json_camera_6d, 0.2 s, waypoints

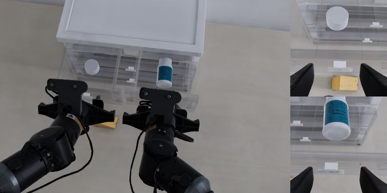R 40 27 751, 9 -38 92, 99 11 -5, 58. L -143 7 751, 7 -38 92, 99 10 -3, 57. Camera 882, 0 -36 -93
{"right": {"position": [0.040, 0.027, 0.751], "rotation": [0.079, -0.917, -0.391, 0.993, 0.106, -0.048], "gripper": 0.058}, "left": {"position": [-0.143, 0.007, 0.751], "rotation": [0.082, -0.921, -0.381, 0.994, 0.101, -0.030], "gripper": 0.057}}

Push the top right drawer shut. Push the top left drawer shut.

{"right": {"position": [0.043, -0.006, 0.766], "rotation": [0.071, -0.919, -0.387, 0.994, 0.099, -0.052], "gripper": 0.058}, "left": {"position": [-0.136, -0.027, 0.764], "rotation": [0.096, -0.917, -0.387, 0.993, 0.116, -0.029], "gripper": 0.058}}
